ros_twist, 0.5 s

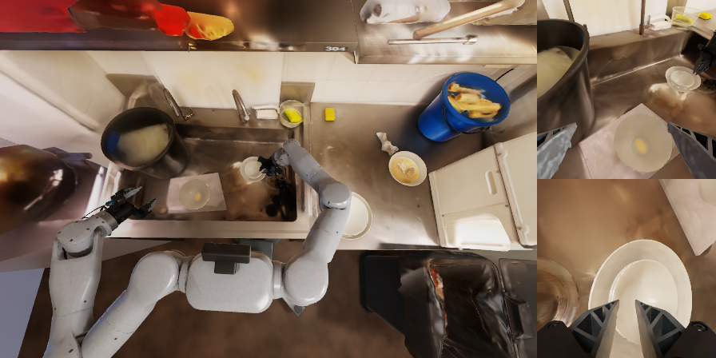R 461 -36 91, -9 55 -83, 29 81 51, 14. L 254 393 332, 74 -33 -58, -41 -91 0, 83. Camera 89 -96 1140, 30 2 -95, 6 -100 0

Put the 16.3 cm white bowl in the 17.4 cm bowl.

right_twist: {linear: {x: -0.005, y: -0.009, z: 0.056}, angular: {x: 0.00, y: 0.00, z: 0.00}}
right_gripper: {position: 0.014}
left_twist: {linear: {x: 0.000, y: 0.000, z: 0.000}, angular: {x: 0.00, y: 0.00, z: 0.00}}
left_gripper: {position: 0.083}
